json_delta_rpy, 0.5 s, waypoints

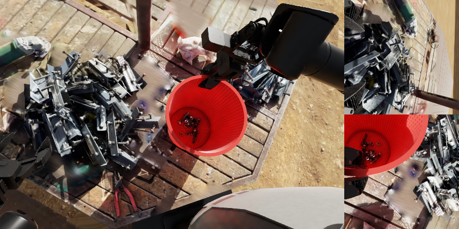R 409 -96 222, 3 36 -93, 96 -27 -7, 12. L 380 443 197, 75 -31 -58, -39 -92 0, 92. Camera 193 156 859, 20 -19 -96, -28 -95 13

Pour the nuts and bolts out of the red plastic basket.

{"right": {"position": {"x": 11.6, "y": 2.4, "z": 88.7}, "rotation": {"roll": 0.2, "pitch": -19.9, "yaw": 6.3}, "grip": 0.00}}
